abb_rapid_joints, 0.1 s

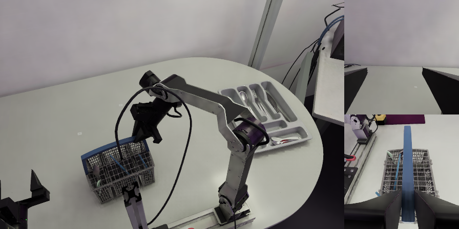R joints 24 95 77 -55 -38 -64, 277 -56 207, -5 64 -77, 100 7 -1, 17. L joints 4 1 2 -1 5 -4, 238 292 232, 100 0 1, 0 -100 3, 89. Camera -213 -5 867, 62 -23 -75, -34 -94 0
T_ROB_R: MoveAbsJ [24.0,95.0,76.6,-55.4,-38.1,-64.0], vmax, fine, tool0;
T_ROB_R: g_MoveTo 16.6;
T_ROB_L: MoveAbsJ [3.7,1.4,2.0,-0.8,4.5,-3.7], vmax, fine, tool0;
T_ROB_L: g_MoveTo 89.4;

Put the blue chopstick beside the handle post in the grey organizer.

T_ROB_R: MoveAbsJ [23.9,95.5,77.4,-56.1,-38.2,-64.8], vmax, fine, tool0;
T_ROB_R: g_MoveTo 45.4;
